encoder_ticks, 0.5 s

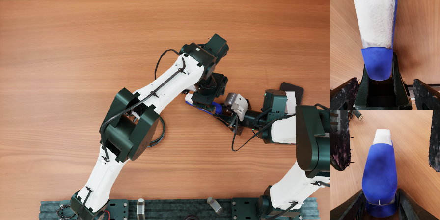R joints -4 109 26 28 -55 -47, 307 -136 13, 41 79 -46, 89 -46 -1, 34. L joints -41 134 113 -61 26 -104, 322 -122 64, -20 -41 -89, 89 -46 2, 62. Camera 20 24 888, 32 2 -95, -1 -100 -2
2001,3284,2346,2372,1423,1510,34,1582,3576,3331,1358,2348,863,62

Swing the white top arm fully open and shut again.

2001,3285,2346,2375,1422,1510,0,1573,3588,3295,1388,2344,849,50
